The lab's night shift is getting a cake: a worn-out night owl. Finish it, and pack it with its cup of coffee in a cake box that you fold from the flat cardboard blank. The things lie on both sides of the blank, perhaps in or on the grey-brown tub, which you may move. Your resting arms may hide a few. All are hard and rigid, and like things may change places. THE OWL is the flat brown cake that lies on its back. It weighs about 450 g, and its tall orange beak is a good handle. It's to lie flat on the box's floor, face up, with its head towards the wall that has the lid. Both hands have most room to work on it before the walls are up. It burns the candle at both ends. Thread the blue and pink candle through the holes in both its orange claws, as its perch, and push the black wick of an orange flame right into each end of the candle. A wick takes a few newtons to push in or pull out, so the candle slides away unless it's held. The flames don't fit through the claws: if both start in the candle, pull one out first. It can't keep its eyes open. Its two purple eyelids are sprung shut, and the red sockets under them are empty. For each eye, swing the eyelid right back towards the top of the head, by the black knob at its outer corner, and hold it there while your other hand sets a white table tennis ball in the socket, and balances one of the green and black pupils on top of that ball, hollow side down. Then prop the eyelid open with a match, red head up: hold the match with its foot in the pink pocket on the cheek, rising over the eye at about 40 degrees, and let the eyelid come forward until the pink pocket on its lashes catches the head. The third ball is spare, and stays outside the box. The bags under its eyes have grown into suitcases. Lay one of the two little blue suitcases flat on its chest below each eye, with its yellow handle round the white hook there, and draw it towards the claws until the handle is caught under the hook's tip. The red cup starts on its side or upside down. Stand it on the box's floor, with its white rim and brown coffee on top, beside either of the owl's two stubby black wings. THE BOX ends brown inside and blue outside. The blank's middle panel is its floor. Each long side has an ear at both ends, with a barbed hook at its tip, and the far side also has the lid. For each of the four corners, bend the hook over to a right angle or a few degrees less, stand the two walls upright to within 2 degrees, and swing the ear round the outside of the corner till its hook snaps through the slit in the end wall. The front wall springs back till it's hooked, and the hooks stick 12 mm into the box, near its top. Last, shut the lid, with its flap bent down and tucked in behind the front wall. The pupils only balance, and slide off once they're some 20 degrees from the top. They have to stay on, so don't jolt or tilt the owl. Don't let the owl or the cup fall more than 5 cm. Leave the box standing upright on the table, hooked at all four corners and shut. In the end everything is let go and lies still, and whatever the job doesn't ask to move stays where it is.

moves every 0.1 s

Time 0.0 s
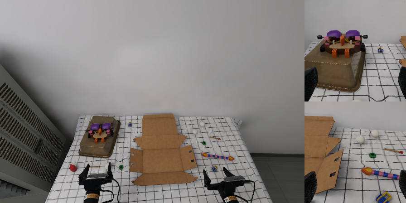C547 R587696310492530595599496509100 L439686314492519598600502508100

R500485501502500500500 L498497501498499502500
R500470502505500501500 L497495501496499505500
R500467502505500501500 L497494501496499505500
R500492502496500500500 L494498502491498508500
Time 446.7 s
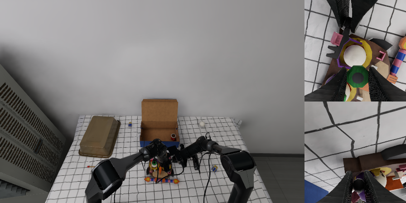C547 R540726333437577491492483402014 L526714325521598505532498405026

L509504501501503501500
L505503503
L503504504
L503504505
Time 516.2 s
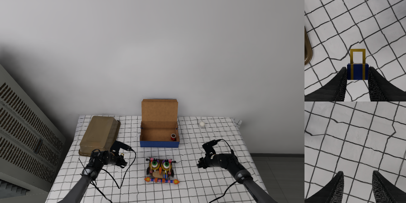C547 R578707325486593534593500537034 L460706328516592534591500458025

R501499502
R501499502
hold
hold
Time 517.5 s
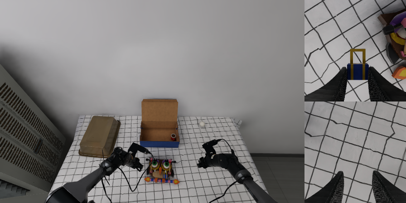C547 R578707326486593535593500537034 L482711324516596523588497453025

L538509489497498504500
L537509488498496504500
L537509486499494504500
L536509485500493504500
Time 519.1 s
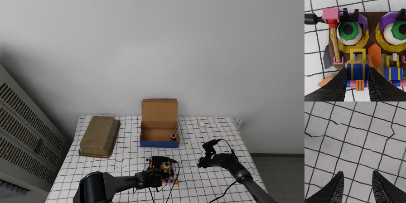C547 R578707326486593535593500537034 L511719313505593537599498490025

L501512500
L500511500
L500508499
L500505499
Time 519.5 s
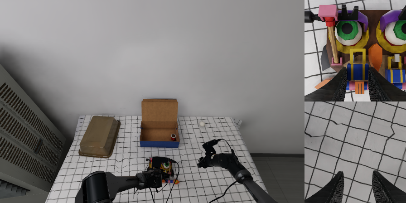C547 R578707326486593535593500537034 L511721313505593537599498490025

L500504499
L500504500
L499504500
L500503500
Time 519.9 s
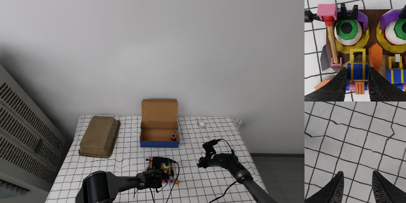C547 R578707326486593535593500537034 L511722313505593537599499490025

L500502500
L500502499
hold
hold
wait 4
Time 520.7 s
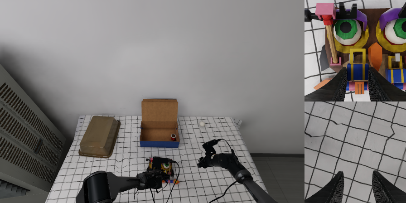C547 R578707326486593535593500537034 L512722313505593538599499489025

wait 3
L498501500
L496502499
L495503499
L496503499
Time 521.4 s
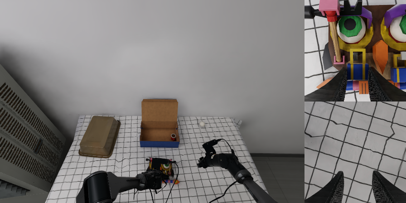C547 R578707326486593535593500537034 L510723313503593537599501489025

L498501500
hold
L501498501
L501498501
L501501501
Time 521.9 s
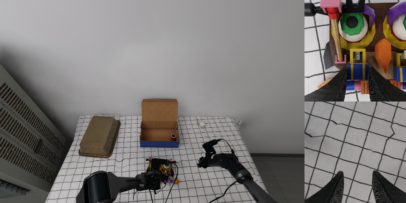C547 R578707326486593535593500537034 L509724312504593537599501489025

L501504501
L501503501
L500505501
L500507501
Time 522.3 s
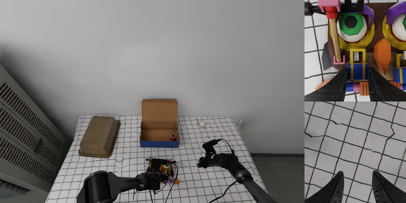C547 R578707326486593535593500537034 L510725313505592538599500489025

L500506501
L500503501
hold
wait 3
L499500502495499500500
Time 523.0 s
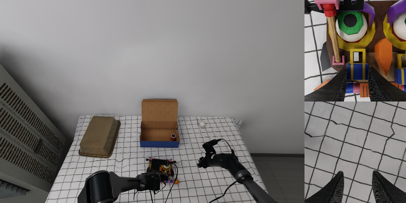C547 R578707326486593535593500537034 L510726313505593538599500489025

L499499503490499500500
L501498504486500501500
L503497503485500501500
L502497501489500501500
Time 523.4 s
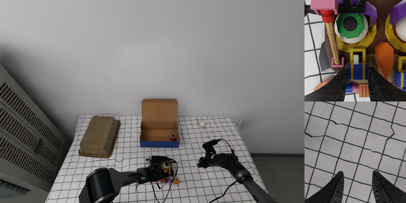C547 R578707326486593535593500537034 L510726313504597525599499490025

L501497500494500500500
L501497498
L501497496
L501497494
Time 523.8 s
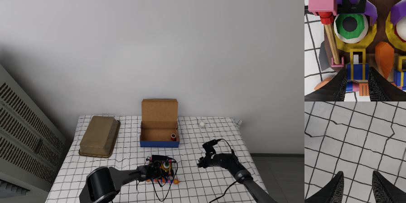C547 R578707326486593535593500537034 L510726313504598522599499489025

L500497494
L500498492
L499497491
L499497493
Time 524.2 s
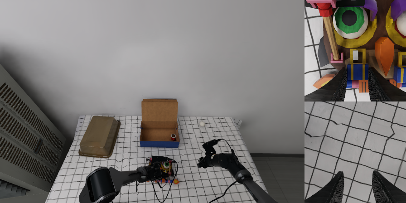C547 R578707326486593535593500537034 L510726312504598521599499490025

L500497495
L500497497
L500497497
L500497497504501500500
L500498496508501500500
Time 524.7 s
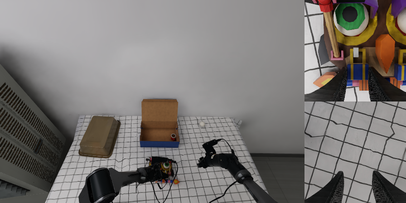C547 R578707326486593535593500537034 L510726311503597523599499490025

L499499497511500499500
L500499498512500498500
L500499498508499498500
L500498498504499499500
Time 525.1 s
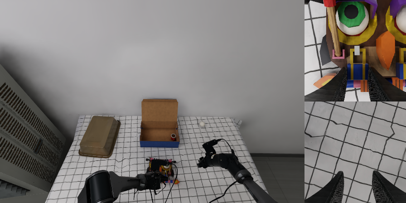C547 R578707326486593535593500537034 L510727311504594534599500490025

L500498498
L500498498
L500498498
L500498498
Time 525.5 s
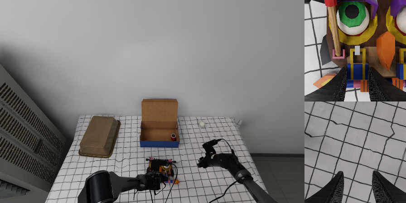C547 R578707326486593535593500537034 L509727311504594535600499490025

L500498498
L500498498
L500498498
L500498499
L501498499
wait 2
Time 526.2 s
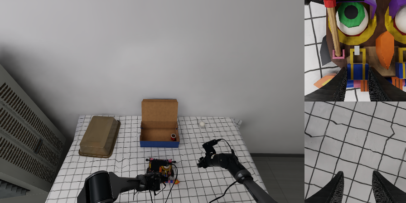C547 R578707326486593535593500537034 L510726310504594535599499490025

L501499500500500500514
L501499500500500500509
hold
hold
